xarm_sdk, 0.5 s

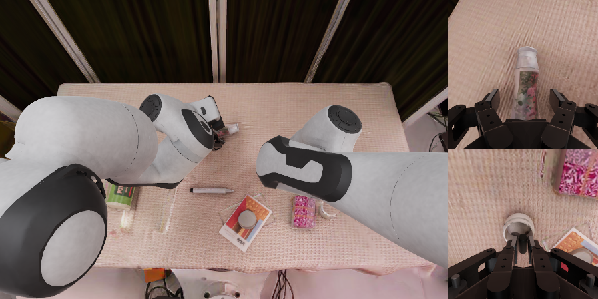R 467 -140 67, -2 22 -98, -100 -3 2, 14. L 613 38 31, 28 -41 -87, -92 -38 -11, 66. Camera 212 0 838, 39 1 -92, 4 -100 0
right.set_servo_cartesian([467.2, -139.9, 66.8, 179.0, 12.8, -88.6])
right.set_gripper_position(137)
left.set_servo_cartesian([612.6, 38.5, 30.9, -172.5, -29.1, -71.0])
left.set_gripper_position(663)

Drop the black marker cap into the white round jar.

right.set_servo_cartesian([474.6, -138.6, 54.4, 180.3, 12.7, -88.8])
right.set_gripper_position(355)
left.set_servo_cartesian([611.2, 37.7, 27.4, -173.1, -28.9, -71.4])
left.set_gripper_position(215)
